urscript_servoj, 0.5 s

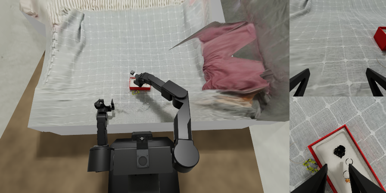R joints -74 8 97 -49 -79 12 45, 604 25 83, 27 37 -89, 83 -56 1, 38. L joints -3 -11 6 105 13 -5 -33, 448 281 85, 94 -3 -34, -3 -100 0, 99. Camera -1 0 1235, 38 -3 -93, -4 -100 1
servoj([-1.2853, 0.1400, 1.6880, -0.8494, -1.3737, 0.2153, 0.7890]) # right
rq_move(158) # right
servoj([-0.0568, -0.1993, 0.1121, 1.8282, 0.2288, -0.0800, -0.5708]) # left
rq_move(3) # left

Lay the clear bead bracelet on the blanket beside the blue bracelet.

servoj([-1.2770, 0.0973, 1.6725, -1.1275, -1.4088, -0.2112, 0.9036]) # right
rq_move(155) # right
servoj([-0.0493, -0.2769, 0.1757, 1.8222, 0.3142, -0.1192, -0.5855]) # left
